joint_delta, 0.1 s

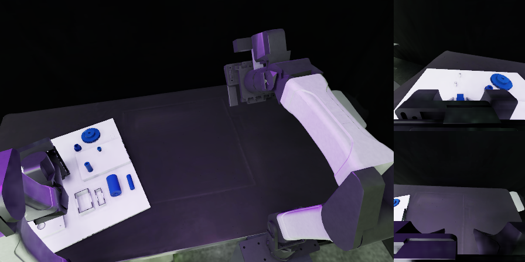R joints 0 72 70 -40 0 0, 336 -249 222, 74 1 -67, 0 -100 -1, 73. L joints 9 103 25 58 -9 -3, 393 333 21, 90 29 -34, 30 -95 -1, 32. Camera -131 8 719, 61 -16 -78, -25 -97 0

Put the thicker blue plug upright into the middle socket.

R500500500500500500501 L503500502498510501501
